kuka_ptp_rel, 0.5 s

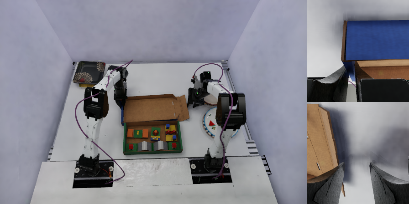R joints -1 112 74 -39 -19 1, 369 -255 25, 23 31 -92, 4 -95 -31, 42. L joints -16 140 121 -84 5 -18, 361 178 28, -26 -3 -97, 5 -100 1, 8. Camera -158 4 953, 51 -2 -86, -3 -100 1

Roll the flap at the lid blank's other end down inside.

R: PTP_REL {A1 -1.97, A2 1.43, A3 0.11, A4 0.16, A5 -15.31, A6 1.57}
R: GRIP(42.3)
L: PTP_REL {A1 0.03, A2 -0.03, A3 -0.05, A4 0.02, A5 -0.01, A6 0.03}
L: GRIP(0.0)
